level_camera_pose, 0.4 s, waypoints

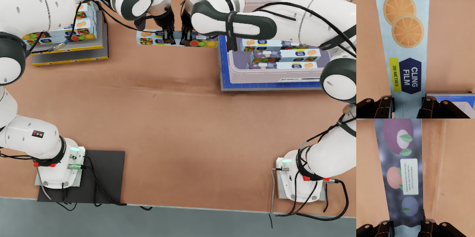R 20 860 645, -25 97 1, -4 0 -100, 37. L -18 858 646, 25 97 -1, 4 0 100, 38. Camera 1142, 0 94 33, 100 0 0
R505715411475597501496500400037 L495714412525597499504500600038

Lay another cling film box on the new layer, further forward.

R505715411475597501496500400077 L495715412526597499503500600000
